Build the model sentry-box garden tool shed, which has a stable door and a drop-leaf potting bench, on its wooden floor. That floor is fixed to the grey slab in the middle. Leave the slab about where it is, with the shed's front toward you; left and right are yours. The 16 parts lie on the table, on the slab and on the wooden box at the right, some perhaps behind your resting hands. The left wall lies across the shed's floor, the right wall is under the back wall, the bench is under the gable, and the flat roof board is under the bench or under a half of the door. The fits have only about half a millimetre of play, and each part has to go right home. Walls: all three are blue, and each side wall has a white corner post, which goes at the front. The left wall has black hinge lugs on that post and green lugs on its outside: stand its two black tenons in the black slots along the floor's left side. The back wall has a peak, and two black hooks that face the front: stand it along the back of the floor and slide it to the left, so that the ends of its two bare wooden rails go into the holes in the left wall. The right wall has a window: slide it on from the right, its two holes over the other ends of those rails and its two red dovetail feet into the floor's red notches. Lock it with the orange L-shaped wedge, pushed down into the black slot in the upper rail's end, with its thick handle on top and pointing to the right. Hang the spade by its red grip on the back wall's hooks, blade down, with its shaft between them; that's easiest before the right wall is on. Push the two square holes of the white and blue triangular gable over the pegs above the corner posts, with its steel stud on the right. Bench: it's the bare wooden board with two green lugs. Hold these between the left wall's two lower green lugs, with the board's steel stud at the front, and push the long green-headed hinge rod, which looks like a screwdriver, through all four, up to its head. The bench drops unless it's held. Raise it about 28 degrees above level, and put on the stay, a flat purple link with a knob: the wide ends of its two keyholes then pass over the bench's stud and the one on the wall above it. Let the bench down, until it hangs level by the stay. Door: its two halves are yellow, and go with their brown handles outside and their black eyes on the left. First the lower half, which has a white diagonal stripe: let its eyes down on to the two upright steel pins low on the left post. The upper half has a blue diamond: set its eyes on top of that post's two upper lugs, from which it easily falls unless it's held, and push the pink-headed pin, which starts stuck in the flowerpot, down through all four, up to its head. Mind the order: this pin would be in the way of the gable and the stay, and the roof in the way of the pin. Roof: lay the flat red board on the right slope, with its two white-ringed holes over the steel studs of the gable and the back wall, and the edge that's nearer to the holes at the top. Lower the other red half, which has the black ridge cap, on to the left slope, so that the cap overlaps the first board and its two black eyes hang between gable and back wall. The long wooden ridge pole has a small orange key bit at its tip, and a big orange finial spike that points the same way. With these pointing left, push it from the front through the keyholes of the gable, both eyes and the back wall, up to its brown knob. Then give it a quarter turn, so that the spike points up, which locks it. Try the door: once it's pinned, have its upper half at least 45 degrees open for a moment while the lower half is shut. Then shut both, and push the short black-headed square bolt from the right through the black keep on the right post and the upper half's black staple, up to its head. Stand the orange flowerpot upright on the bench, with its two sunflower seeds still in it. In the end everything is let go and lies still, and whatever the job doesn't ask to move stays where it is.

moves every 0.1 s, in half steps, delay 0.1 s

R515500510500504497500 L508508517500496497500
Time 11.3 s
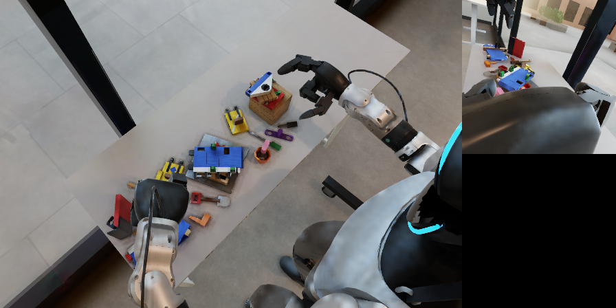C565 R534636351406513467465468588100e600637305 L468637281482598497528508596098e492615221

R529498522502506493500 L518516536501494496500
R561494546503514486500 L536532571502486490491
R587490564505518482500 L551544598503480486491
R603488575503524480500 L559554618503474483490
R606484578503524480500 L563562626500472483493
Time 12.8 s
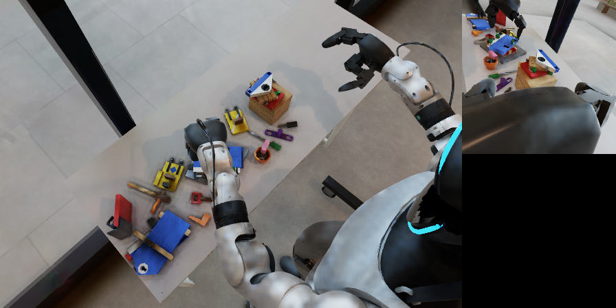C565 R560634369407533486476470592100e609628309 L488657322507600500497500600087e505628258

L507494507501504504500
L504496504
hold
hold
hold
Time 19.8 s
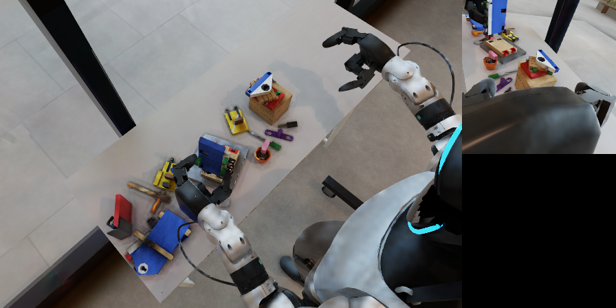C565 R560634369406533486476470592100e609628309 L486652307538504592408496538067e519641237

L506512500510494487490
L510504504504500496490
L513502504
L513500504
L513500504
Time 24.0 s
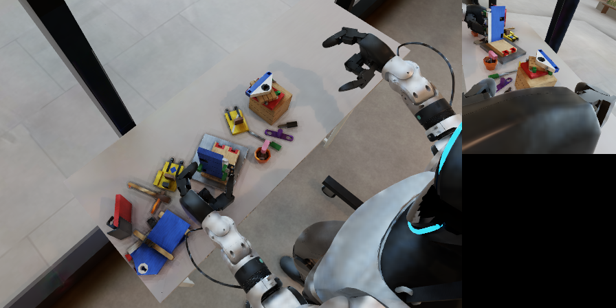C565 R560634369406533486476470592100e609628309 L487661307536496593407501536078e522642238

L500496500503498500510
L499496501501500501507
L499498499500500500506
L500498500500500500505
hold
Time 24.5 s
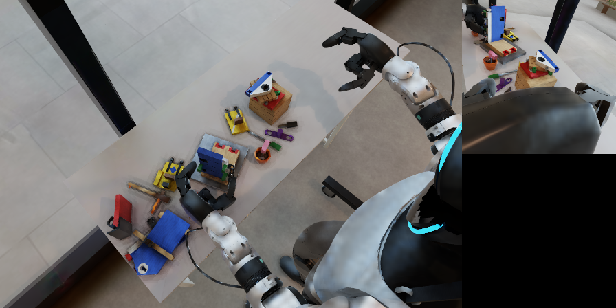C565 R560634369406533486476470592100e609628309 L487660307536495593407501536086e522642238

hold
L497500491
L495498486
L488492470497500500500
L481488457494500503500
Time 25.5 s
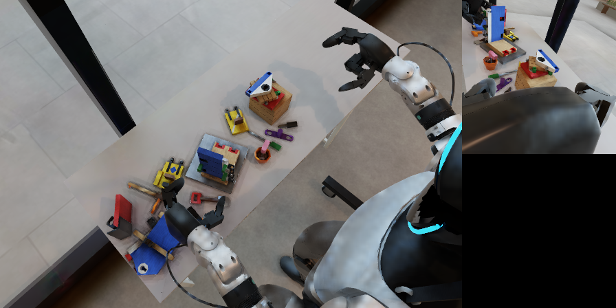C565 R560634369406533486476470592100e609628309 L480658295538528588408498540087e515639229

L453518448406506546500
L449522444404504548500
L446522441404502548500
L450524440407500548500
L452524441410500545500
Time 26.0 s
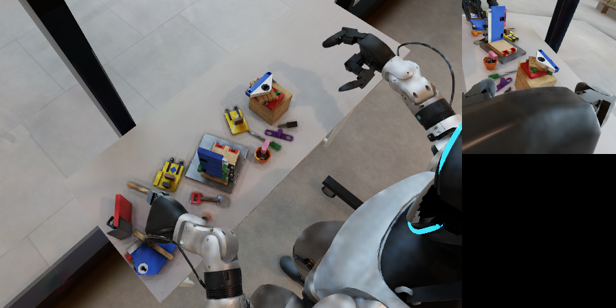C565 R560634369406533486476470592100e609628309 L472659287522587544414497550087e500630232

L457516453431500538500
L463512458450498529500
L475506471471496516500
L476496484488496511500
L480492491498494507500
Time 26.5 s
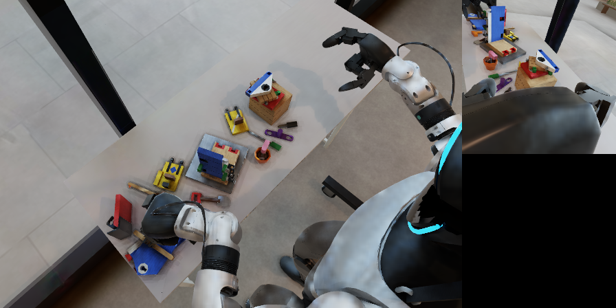C565 R560634369406533486476470592100e609628309 L468663281505600504416502555087e494623238

L482490495501494507500
L482488495501494507500
L482488495501494507500
L486490500501496504500
L490492501
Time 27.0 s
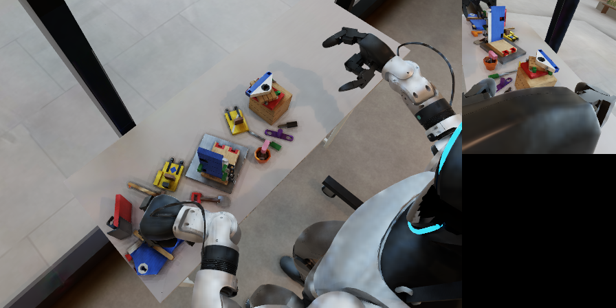C565 R560634369406533486476470592100e609628309 L466663280503600503415501553087e494623238

L494496500
hold
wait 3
L489502486500500500496
L479506473
L471514464500498500500
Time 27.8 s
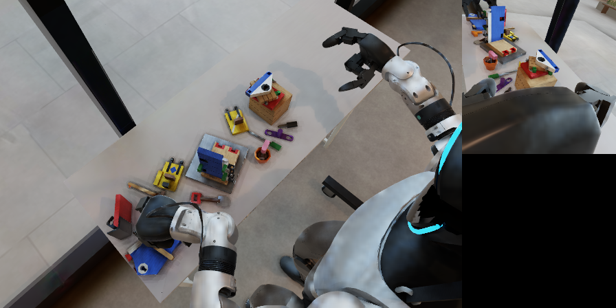C565 R560634369406533486476470592100e609628309 L464662279502600503415500552087e494623238

L471520464
L482528478
L494532494
L504536504
L508538506
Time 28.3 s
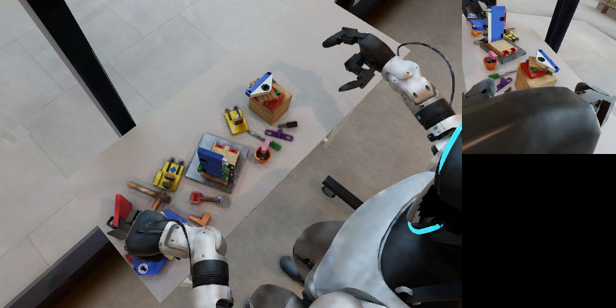C565 R560634369406533486476470592100e609628309 L460666274501600503414499552086e495624234

L506530503
L507524504
L506514500500498497482
L507510499500500497482
L507508499500500497487
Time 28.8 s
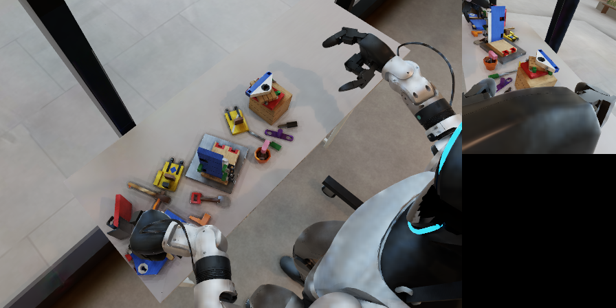C565 R560634369406533486476470592100e609628309 L460670275500600503414498551078e496626236

L507508499500500497495
L506506500
L506506500
L504506499
L503504500500500497474
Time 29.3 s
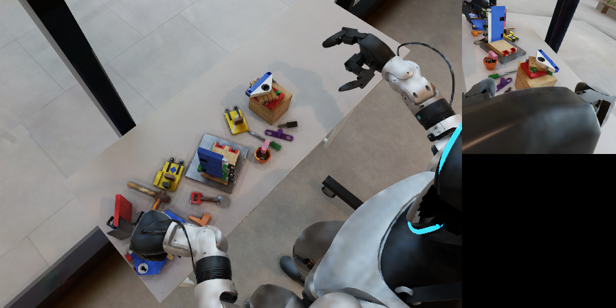C565 R560634369406533486476470592100e609628309 L460671275501600503414499551070e497627236

L503502500501500499474
L501500501501500499480
L501500501500500500480
L503500500499500499480
L501496501
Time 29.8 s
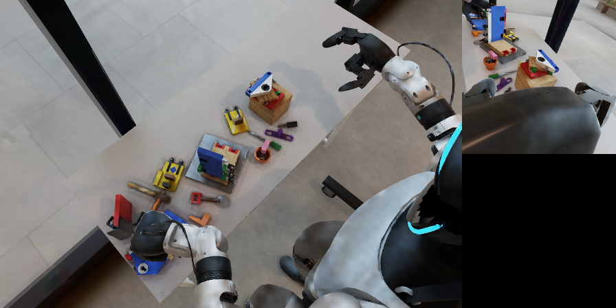C565 R560634369406533486476470592100e609628309 L460671275501600504414499551066e497627235

L501490501
L500478500
L497466500
L494470500
L496482501
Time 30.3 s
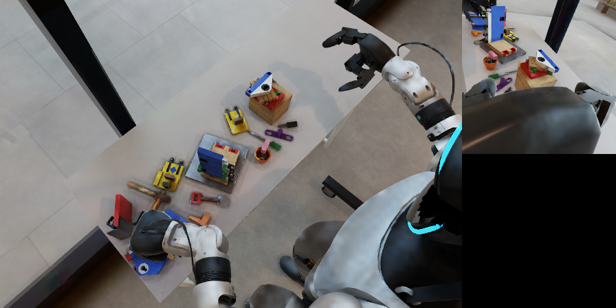C565 R560634369406533486476470592100e609628309 L461668275504600503414501551066e495625235

L496492501
L492492500
L492492500
L493492501
L493494501
L494496500
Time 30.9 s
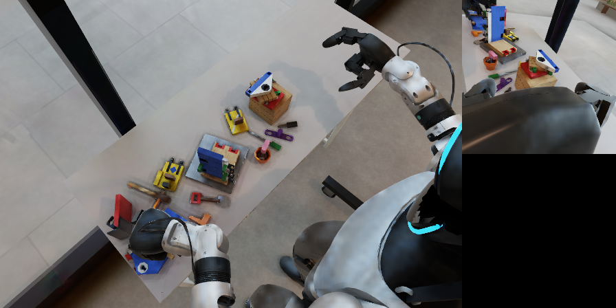C565 R560634369406533486476470592100e609628309 L461667275503600503414501551066e495625235

L496498499
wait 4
R483500488492492500483 L501490501500502503490
R468498475484484501483 L503480503
R432494446465466504465 L513456510493514507490
R405492425450452503472 L522440515484526510490
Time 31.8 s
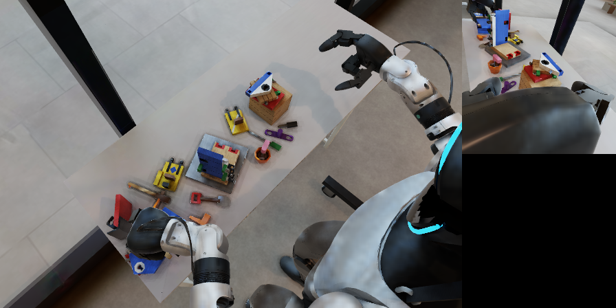C565 R556634366407532479471476593085e607628311 L460664275500600503415499552066e494622235

R384492406438442505465 L536426523473542518490
R379498397432438504476 L549424525464550521490
R377500393428436503471 L556430524460558522490
R380502393428436500480 L559442518456558523490
R382502395429438499487 L556448518454558525490
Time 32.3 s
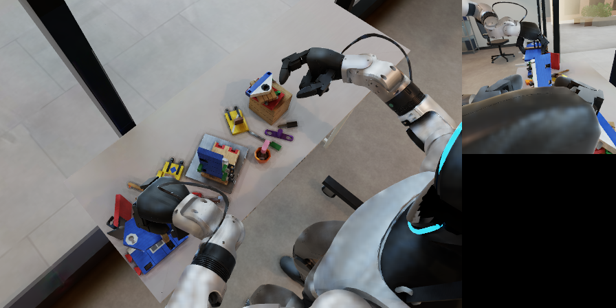C565 R530630349426507433434510574037e595626320 L467645283481597486438499579066e487607239

R383506393429436499494 L553454515454558525490
R394506405436442497500 L552462514453558523490e502442528
R404504415442446498500 L551466518453558523490e507450524
R436508439459462495500 L550468526454560528490
R458508460476476495500 L549468528456560529490
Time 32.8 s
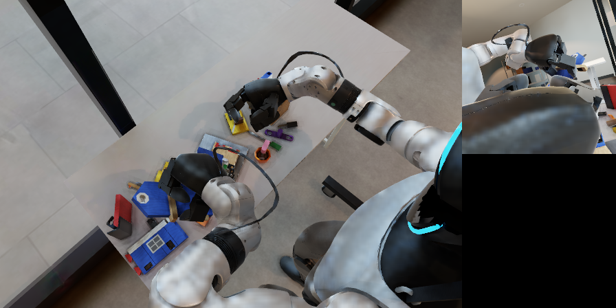C565 R504630329461468414410533528028e571626324 L479632290452584473477518596066e486590247

R482504481492488497500 L548476526456560529490
R489498488497492500500 L545484523454558528490
R493494493 L546490525454558528490
R493492493 L545494526457558528490
R492492491 L543502525457558528490
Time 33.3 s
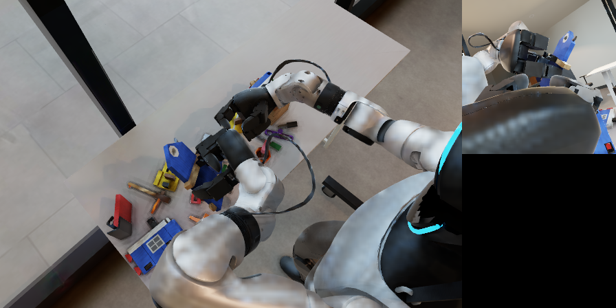C565 R501632326466462414409537520028e565624323 L489626296426564479511542590066e490580253

R492492491 L543508525454558528490
R494494494 L541514525457554528490
R497496497 L536518526459550526490
L524520519470536521490
L514516512479524515490e512502519
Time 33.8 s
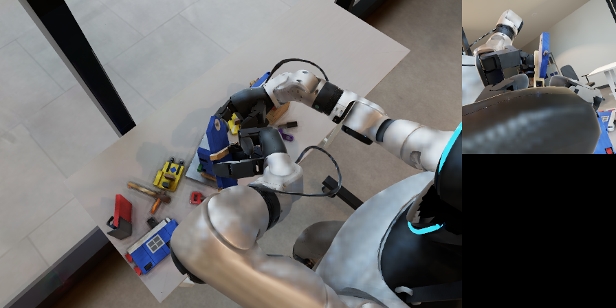C565 R501631325468462413409536518028e564624323 L501628303409542505537572558066e496574261

L503512503489510508490
L501504504494504503490
hold
hold
hold
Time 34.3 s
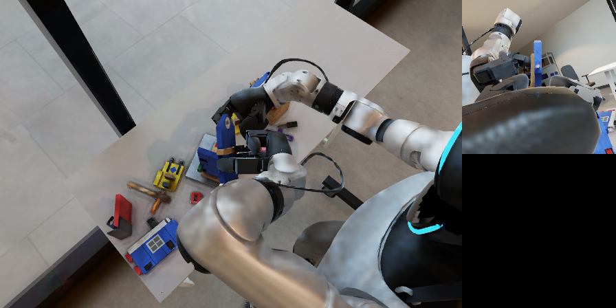C565 R500631325468462413409536518028e564624323 L503629304408538510538578549066e498574263

hold
hold
hold
hold
hold
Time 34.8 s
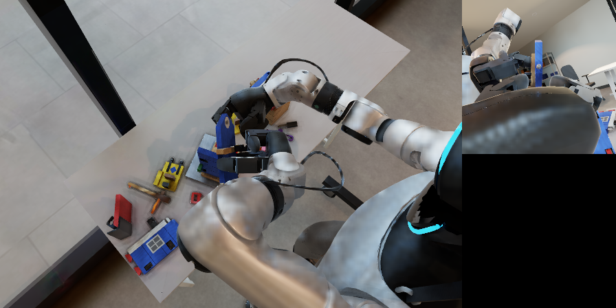C565 R500631325468462413409536518028e564624323 L502630304408538509538578550066e498574263

R497496494499500501500
R495490489497498503500
R490480481496498504500
R489474477494498503500
R490474479
R493480481
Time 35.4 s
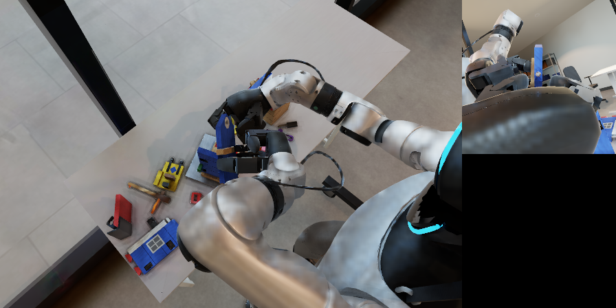C565 R499628322470461413408535516028e563624322 L502630304408538509538578550066e498574263

R497488491497500500486
R499494496497500500486
R501500499497502500490
hold
hold
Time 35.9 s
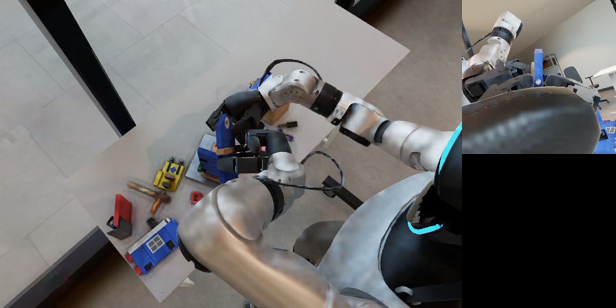C565 R498626320470460413408535516015e563624322 L502630304408538509538578550066e498574263

hold
hold
R501500501499500501487
R500500500500500500487
R500500500500500500494
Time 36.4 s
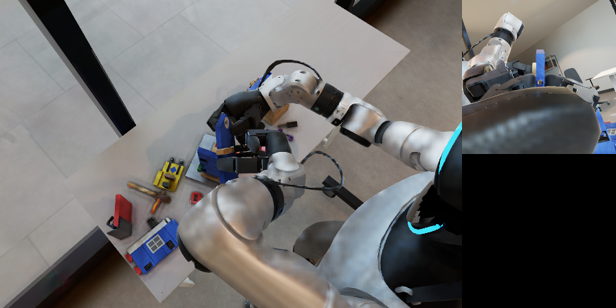C565 R498626320470459414408535516009e563625322 L502630304408538509537578550066e498574263

R500500500500500500495
R499500501500500500495
R499500501500500500495
hold
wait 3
L500500500500500500532
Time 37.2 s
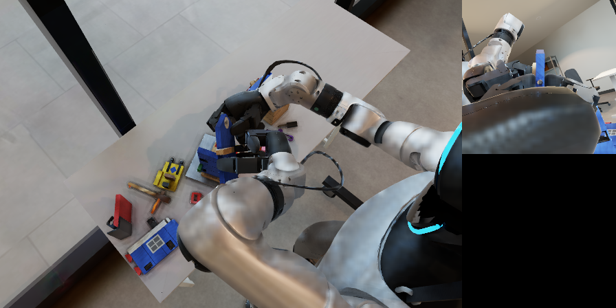C565 R498626320470459414408535515009e563625322 L502630304408538509537578550066e498574263

L500500500500500500532
L500500500500500500522
L500500500500500500515
L500500500500500500510
L500500500500500500507
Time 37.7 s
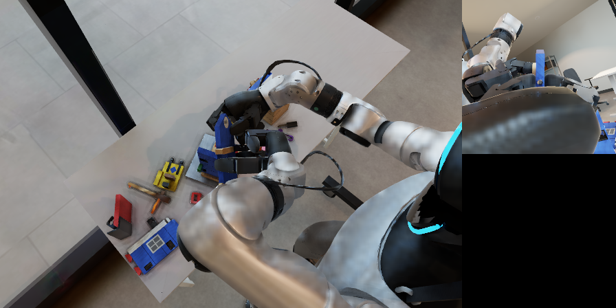C565 R498626320469459414408535516009e563624322 L502630304408538509537578550085e498574263

L500500500500500500506
L500500500500500500505
L500500500500500500505
L507498499
L514496497
L526490492
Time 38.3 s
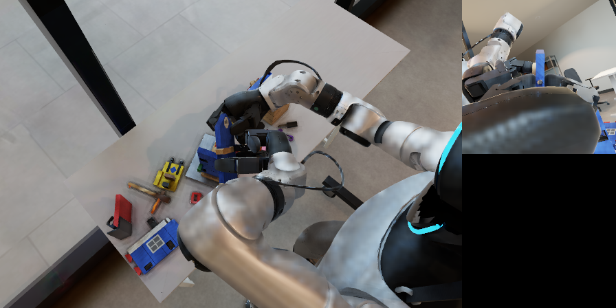C565 R498626320470459414408535516009e563624322 L503630304408538509537578550088e498574263

L533484491
L529478484503500497500
L522476479504500496500
L510474473507500496500
L506472472509500494500
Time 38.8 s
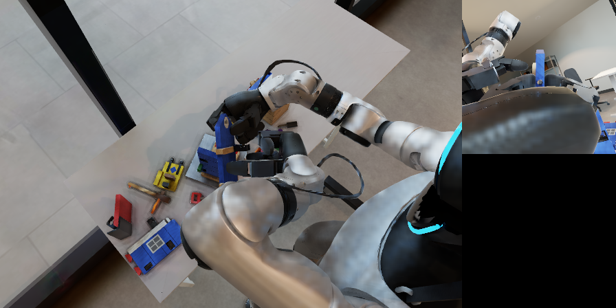C565 R498626320470459414408535516009e563624322 L508625301409539509538577551088e499572262

L493472467510498490500
L486472469510498487500
L479474467512496486500
L481478466509496486500
L475482466510494485496
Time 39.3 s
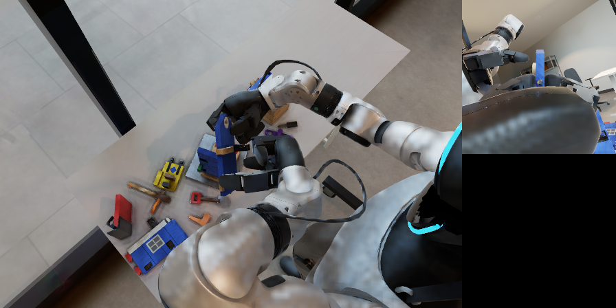C565 R498626320470459414408535516009e563624322 L505618294412547508542568560088e495568250

L474488470507494482500e482510420
L467492471507490479492e484516421
L468492475509490478493
L466494477509488478489
L465498478509486475492
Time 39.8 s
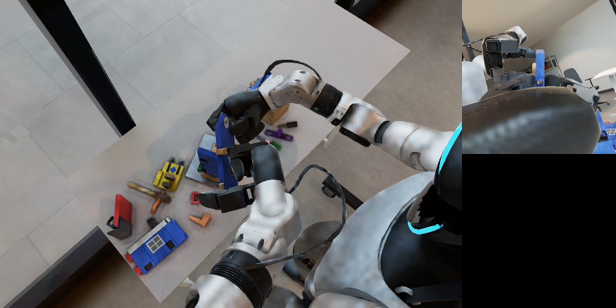C565 R498626320470459414408535516009e563624322 L498614288418557506545557569084e492569234

L462512481506484472489
L462520487508484470492
L461524488508482468489
L459524487508480468492
R514496512506500500495 L462530492508478468490
